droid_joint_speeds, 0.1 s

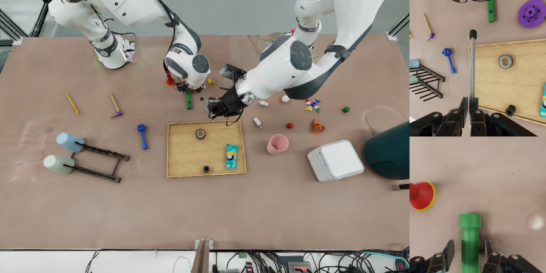R joints 40 30 20 -116 -5 125 -121, 234 -81 21, -26 -24 -94, -11 97 -21, 42. L joints 19 28 -65 -105 0 139 143, 519 45 302, 1 -54 -84, -1 84 -54, 7. Camera 829 28 933, -34 -2 -94, 0 100 -2

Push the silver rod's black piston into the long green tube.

[0.00, 0.00, 0.00, 0.00, 0.00, 0.00, 0.00, 0.98, 0.00, 0.00, 0.00, 0.00, 0.00, 0.00, 0.00, 1.00]
